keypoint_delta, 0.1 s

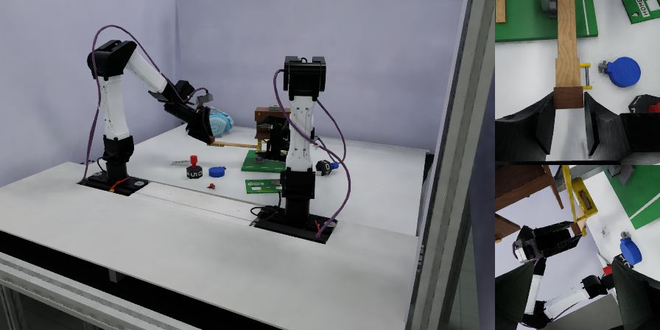R 46 390 1262, -46 34 82, -9 91 -42, 90. L -131 419 1365, 87 43 -24, -23 -8 -97, 31. Camera 513, 0 36 93, 100 0 0

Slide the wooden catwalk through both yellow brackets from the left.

R500500500500496501500504498 L497500504504510526494505494
